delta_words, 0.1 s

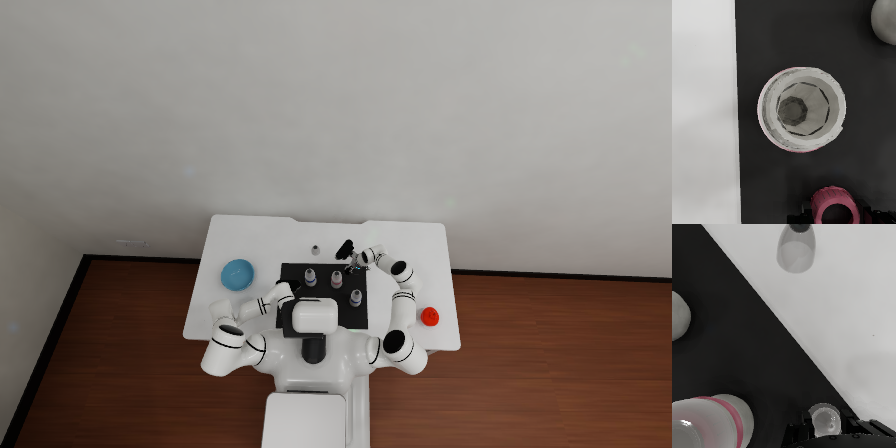R 75 1458 545, -24 96 17, 59 0 81, 30. L -164 1460 317, 0 100 0, 100 0 -1, 43. Camera 1480, 1 88 47, 100 -1 0

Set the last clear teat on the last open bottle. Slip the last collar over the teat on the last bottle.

R down 1 tipaway 0 close 30 L right 1 near 2 tipaway 0 close 43
